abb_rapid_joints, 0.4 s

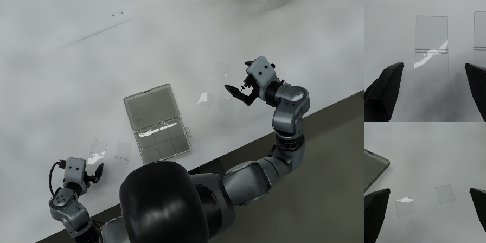R joints -9 -45 -47 -39 7 79 77, 239 -269 192, 72 36 -60, 41 -91 -5, 82. L joints 12 35 27 -36 3 53 -65, 188 233 46, 50 -37 -78, -58 -82 2, 65. Camera 117 -45 864, 10 -5 -99, -39 -92 1
T_ROB_R: MoveAbsJ [-8.9,-45.2,-47.1,-39.2,7.3,79.5,77.2], vmax, fine, tool0;
T_ROB_R: g_MoveTo 81.8;
T_ROB_L: MoveAbsJ [12.3,35.1,26.6,-36.0,3.4,53.1,-64.6], vmax, fine, tool0;
T_ROB_L: g_MoveTo 64.9;

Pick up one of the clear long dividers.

T_ROB_L: MoveAbsJ [13.0,33.3,25.3,-32.1,4.4,47.7,-62.9], vmax, fine, tool0;
T_ROB_L: g_MoveTo 64.3;
